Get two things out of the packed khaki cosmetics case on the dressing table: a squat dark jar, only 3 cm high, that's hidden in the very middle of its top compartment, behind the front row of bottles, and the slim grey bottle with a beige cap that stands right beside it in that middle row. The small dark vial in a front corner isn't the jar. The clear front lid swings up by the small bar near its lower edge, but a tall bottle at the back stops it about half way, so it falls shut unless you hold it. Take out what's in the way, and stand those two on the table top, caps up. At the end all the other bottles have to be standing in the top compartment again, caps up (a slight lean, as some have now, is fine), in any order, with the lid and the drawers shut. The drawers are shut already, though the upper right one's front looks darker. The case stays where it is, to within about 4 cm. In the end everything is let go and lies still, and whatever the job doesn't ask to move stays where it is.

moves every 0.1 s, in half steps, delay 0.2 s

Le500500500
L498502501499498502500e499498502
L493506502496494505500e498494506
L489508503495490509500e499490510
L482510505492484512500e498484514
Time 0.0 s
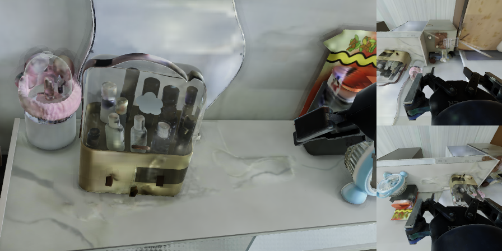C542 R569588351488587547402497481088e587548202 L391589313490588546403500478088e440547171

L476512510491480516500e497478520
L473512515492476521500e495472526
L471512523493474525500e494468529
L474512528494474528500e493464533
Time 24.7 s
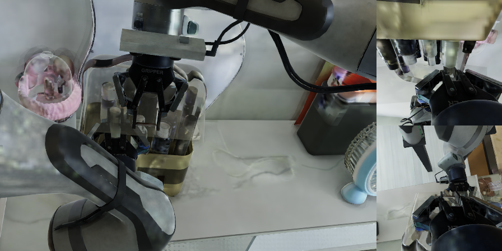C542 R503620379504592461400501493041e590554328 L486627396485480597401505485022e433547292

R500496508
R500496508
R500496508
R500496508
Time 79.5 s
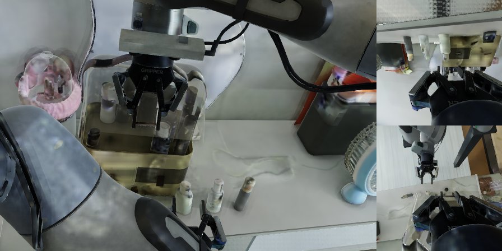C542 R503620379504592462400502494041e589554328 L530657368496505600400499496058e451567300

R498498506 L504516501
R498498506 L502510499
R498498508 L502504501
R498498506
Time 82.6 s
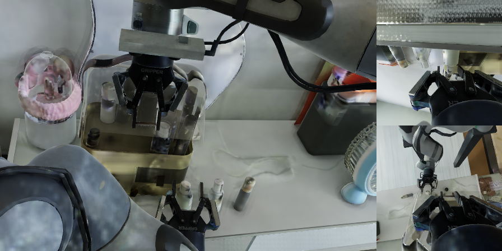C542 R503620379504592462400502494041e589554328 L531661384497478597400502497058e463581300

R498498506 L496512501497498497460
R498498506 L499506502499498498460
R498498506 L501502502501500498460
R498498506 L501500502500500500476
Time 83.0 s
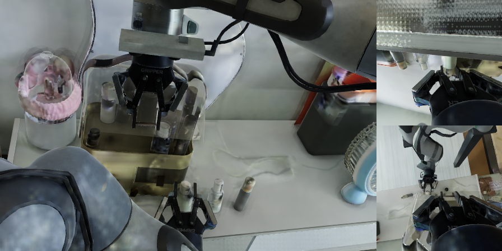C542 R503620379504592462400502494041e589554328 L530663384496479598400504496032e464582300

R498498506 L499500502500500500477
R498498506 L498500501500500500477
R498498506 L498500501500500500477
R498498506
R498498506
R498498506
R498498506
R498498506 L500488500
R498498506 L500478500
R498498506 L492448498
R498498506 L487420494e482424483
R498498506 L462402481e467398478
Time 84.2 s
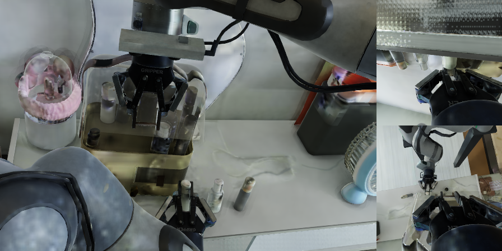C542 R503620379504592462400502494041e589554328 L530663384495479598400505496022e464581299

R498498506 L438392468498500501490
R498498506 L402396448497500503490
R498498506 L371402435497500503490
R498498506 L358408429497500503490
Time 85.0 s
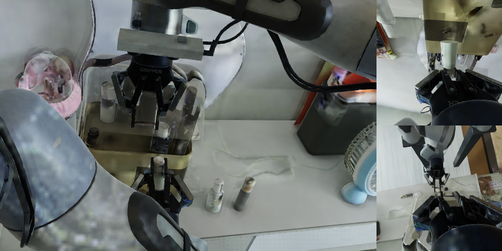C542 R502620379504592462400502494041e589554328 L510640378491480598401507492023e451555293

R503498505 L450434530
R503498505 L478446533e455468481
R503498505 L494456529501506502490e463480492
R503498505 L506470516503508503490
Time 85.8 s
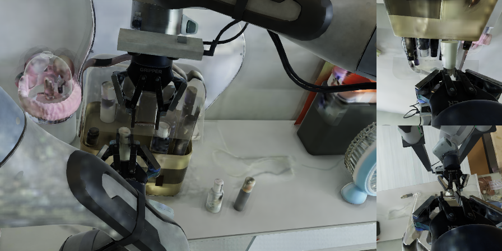C542 R502620379504592462400502494041e589554328 L493628384487481597401508489022e439544288

R503498505 L517484498504506507490
R503498505 L513488499502506507490
R503498505 L507492498
R503498505 L501496498
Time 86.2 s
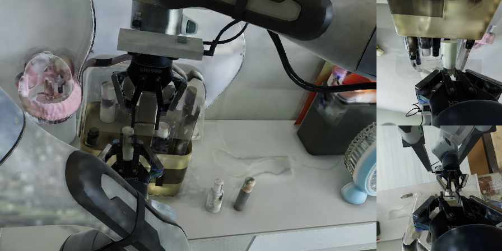C542 R502620379504592462400502494041e589554328 L495627384490480597401507491022e438544288

R503498505 L499500496
R503498505 L499500496
R503498505 L500500494
R503498505 L499500496
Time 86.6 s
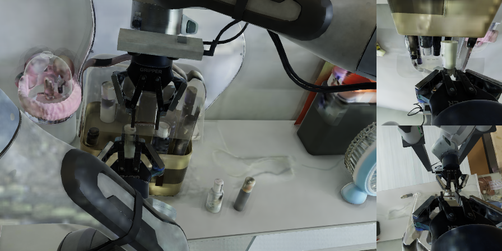C542 R502620379504592462400502494041e589554328 L496627384491480597400505492022e437544288

R503498505
R503498505 L498496499
R503498505 L498496499
R503498505 L498496499
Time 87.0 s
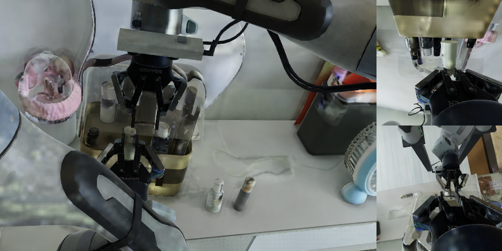C542 R502620379504592462400502494041e589554328 L496627384491480598400505492022e437544288

R503498505 L498496499
R503498505
R503498505
R503498505
R503498505
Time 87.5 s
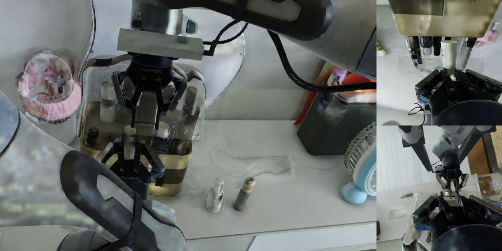C542 R502620379504592462400502494041e589554328 L496627384492480598400505492022e437544288

R503498505 L496502507
R503498505 L493504517
R503498505 L489508532
R503498505 L487512548
R503498505 L488512565
R503498505 L493512579
R503498505 L499512585
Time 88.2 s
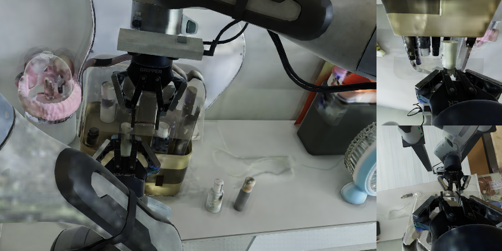C542 R502620379504592462400502494041e589554328 L493626386492479597400503493022e436544288

R503498505 L503516588
R503498505 L505532580
R503498505 L506548576
R503498505 L505558570
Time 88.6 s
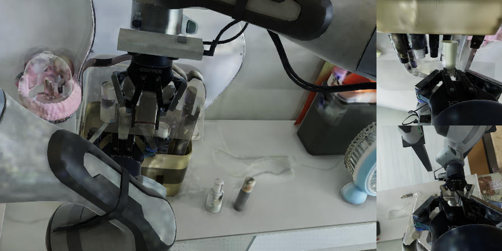C542 R502620379504592462400502494041e589554328 L491624395493478597400504494022e435544289

R503498505 L507562566
R503498505 L508556560
R503498505 L510548555
R503498505 L513540543e519542530
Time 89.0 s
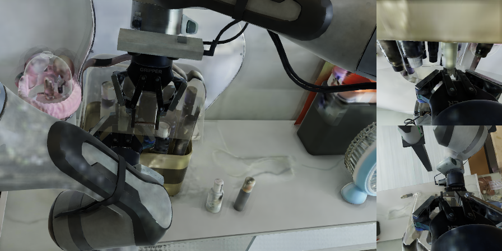C542 R502620379504592462400502494041e589554328 L490627403493478597400505494022e434548292

R503498505 L514534533e521534522
R503498505 L516528525
R503498505 L516528519
R503498505 L514528516
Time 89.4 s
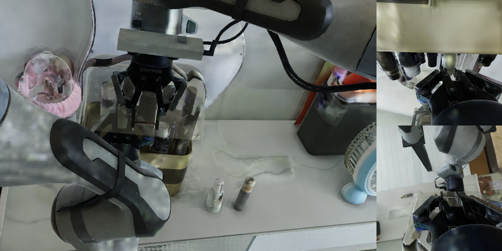C542 R502620379504592462400502494041e589554328 L490629407493479597400504493022e435551295

R503498505 L512528518
R503498505 L508526517
R503498505 L505520514
R503498505 L500514508
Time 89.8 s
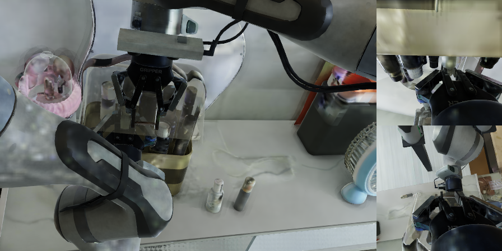C542 R502620379504592462400502494041e589554328 L492630407493479598400504494022e436552295

R503498505 L497504503
R503498505 L496498499
R503498505 L495498496
R503498505 L495498495
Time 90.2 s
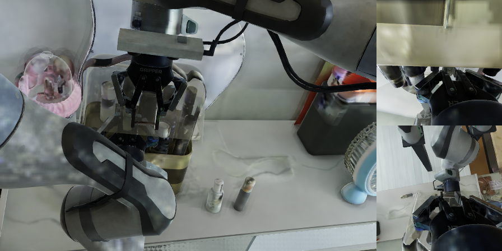C542 R502620379504592462400502494041e589554328 L492633409492479598400505493022e437555297

R503498505 L495498495
R503498505 L495498495
R503498505 L495498495
R503498505 L495498495
R503498505 L495498495
R503498505 L497498495
R503498505 L497498495
R503498505 L499498496
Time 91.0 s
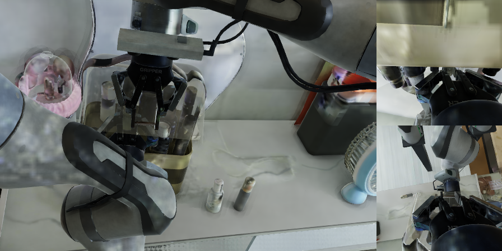C542 R502620379504592462400502494041e589554328 L492633409491479597400505492022e437555297

R503498505 L499498496500500500515
R503498505 L499498496500500500515
R503498505 L499498496500500500515
R503498505 L501496496500502500508
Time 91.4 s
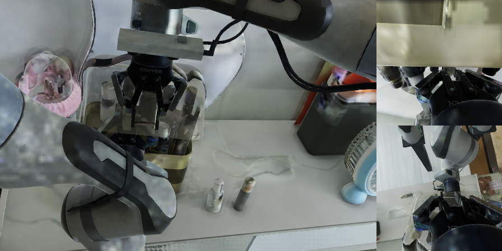C542 R502620379504592462400502494041e589554328 L492633409491480597400505492026e437555297

R503498505 L502494499
R503498505 L502492499
R503498505 L502492501
R503498505 L502494501
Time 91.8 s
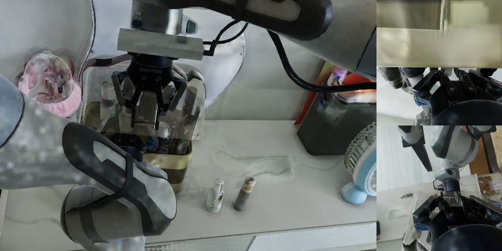C542 R502620379504592462400502494041e589554328 L492634409491480598400505491037e437554297

R503498505 L502496501
R503498505
R503498505
R503498505 L503500490
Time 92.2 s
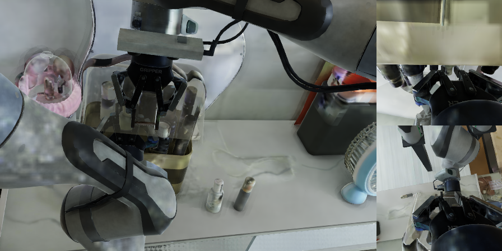C542 R502620379504592462400502494041e589554328 L492632409491480597400505492037e437554297

R503498505 L503498480
R503498505 L505494454
R503498505 L505490431
R503498505 L504490397
R503498505 L502492372
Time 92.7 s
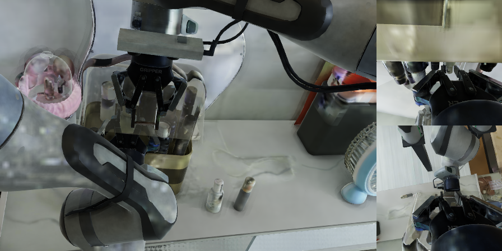C542 R502620379504592462400502494041e589554328 L493633406492480598400504493037e437553296

R503498505 L503494355
R503498505 L505496348
R503498505 L518502368
R503498505 L530506390501500496500
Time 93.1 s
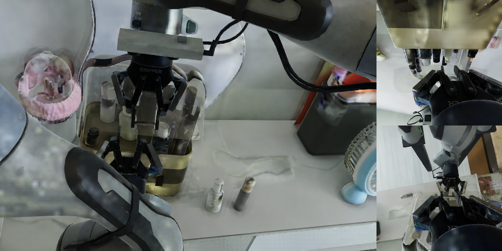C542 R502620379504592462400502494041e589554328 L495633388492481598400503492037e439548292

R503498505 L555518428497502497524e520518510
R503498505 L572530458493502496524e520536526
R503498505 L599550486488500497523
R503498505 L621574506484498500510
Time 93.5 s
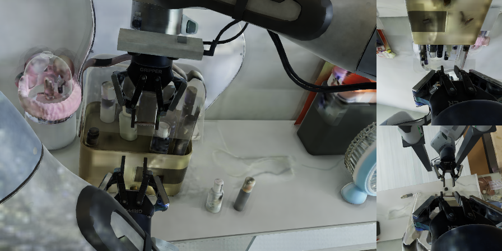C542 R502620379504592462400502494041e589554328 L501634371495482598400503496045e442546289

R503498505 L643594523479496500500
R503498505 L659608532477496502500
R503498505 L660612536477496502500
R503498505 L656614537477496502500
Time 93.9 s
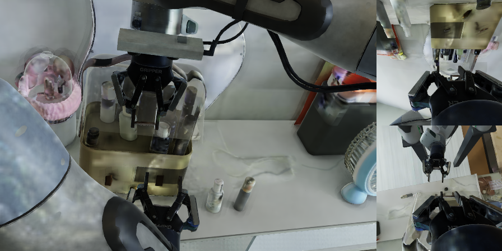C542 R502620379504592462400502494041e589554328 L518640368500488599400502501061e447552292

R503498505 L635604535479494502500
R503498505 L617594535481494503500
R503498505 L584576534487494503500e560582508
R503498505 L558562531489492501500e549564503
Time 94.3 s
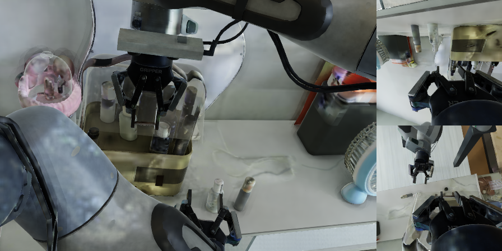C542 R502620379504592462400502494041e589554328 L540651369503498600400501503061e456565297

R503498505 L532544526493492502500
R503498505 L517532521495492503500
R503498505 L507526519495492503500
R503498505 L503526518496494501500
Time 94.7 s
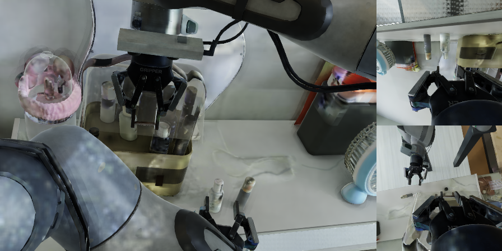C542 R502620379504592462400502494041e589554328 L549657371503502600400501503061e462571297

R503498505 L502528517496494501500
R503498505 L502524515498494501500
R503498505 L503518511
R503498505 L504510507
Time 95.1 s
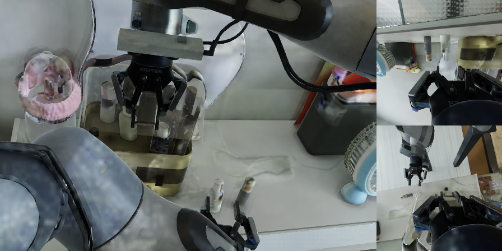C542 R502620379504592462400502494041e589554328 L549659372502503600400500502061e463573297

R503498505 L503500503
R503498505 L500494500
R503498505 L498490499
R503498505 L496490499
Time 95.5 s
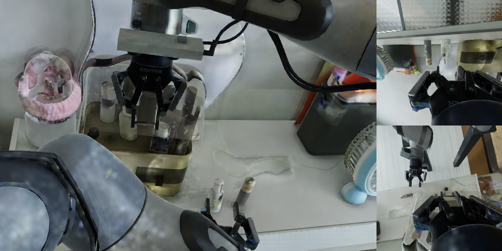C542 R502620379504592462400502494041e589554328 L550661373500504600400500500061e464576298

R503498505 L497492497
R503498505 L497492497
R503498505 L497492497
R503498505 L497492497
R503498505 L497494497
R503498505 L497494497
R503498505 L497494495
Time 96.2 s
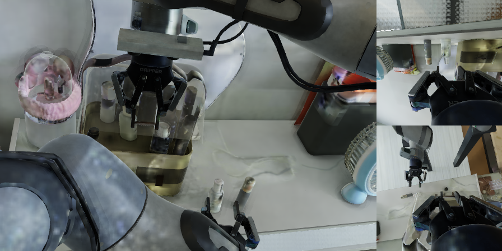C542 R502620379504592462400502494041e589554328 L550661374500504600400500500061e464576298

R503498505 L499500504507502498500
R503498505 L501506513513502497500
R503498505 L502518530525502492500
R503498505 L510532546536504489500
R503498505 L517538557535504487500e555586488
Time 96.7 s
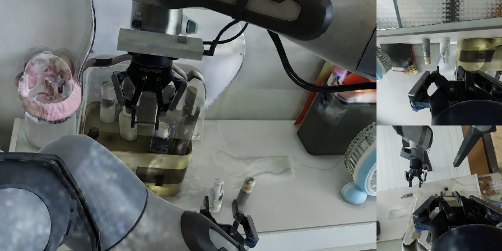C542 R502620379504592462400502494041e589554328 L549660374499501600400499499061e465576297

R503498505 L519546557528504487500e555590488
R503498505 L524538556520504489500
R503498505 L524524554513506491500
R503498505 L521518551508506492500
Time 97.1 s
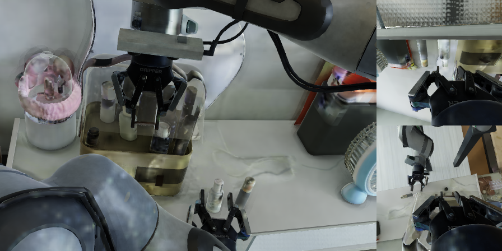C542 R502620379504592462400502494041e589554328 L548663381499487599400501499061e470582296

R503498505 L517518550504506493500e513536497
R503498505 L513520537502506494500e512526495
R503498505 L511520522502508494500
R503498505 L510524509502506494500
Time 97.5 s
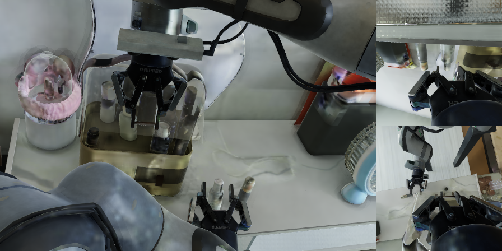C542 R502620379504592462400502494041e589554328 L549662387498483599400503498061e472586295

R503498505 L510524503499506496500
R503498505 L509524505499506496500
R503498505 L509524507499504496500
R503498505 L506524508499504496500
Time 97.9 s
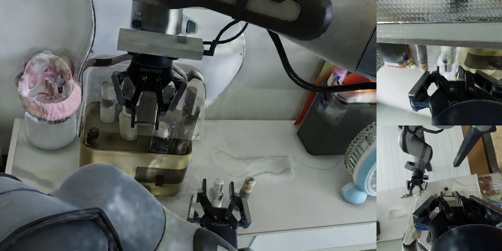C542 R502620379504592462400502494041e589554328 L549662388499482598400503499061e473586295

R503498505 L506524508499504496500
R503498505 L506522508499504496460
R503498505 L505518505499502496460
R503498505 L505512504501502498460
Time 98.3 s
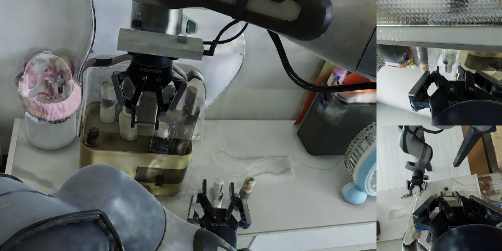C542 R502620379504592462400502494041e589554328 L550663388500483598400504500061e473586295

R503498505 L506506502501502498460
R503498505 L504502501500502500473
R503498505 L502500501500502500478
R503498505 L502500501500502500478
